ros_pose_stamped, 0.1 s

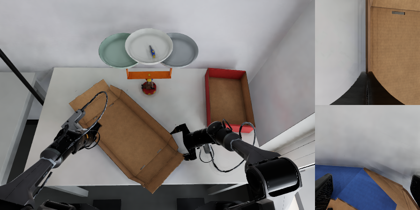R 260 -102 34, 7 62 -78, -89 -31 -33, 93. L 273 243 61, 36 -1 -93, 69 -67 27, 3. Camera -3 1 850, 48 -3 -87, 1 -100 3
right_pose: {position: {x: 0.2601, y: -0.1019, z: 0.0335}, orientation: {x: -0.798, y: 0.504, z: 0.144, w: 0.298}}
right_gripper: {position: 0.0931}
left_pose: {position: {x: 0.2733, y: 0.2429, z: 0.0608}, orientation: {x: 0.898, y: 0.401, z: 0.164, w: 0.078}}
left_gripper: {position: 0.0031}

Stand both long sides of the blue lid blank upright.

right_pose: {position: {x: 0.2605, y: -0.0945, z: 0.0326}, orientation: {x: -0.792, y: 0.516, z: 0.153, w: 0.288}}
right_gripper: {position: 0.0937}
left_pose: {position: {x: 0.2781, y: 0.2456, z: 0.0546}, orientation: {x: 0.901, y: 0.391, z: 0.172, w: 0.079}}
left_gripper: {position: 0.0000}
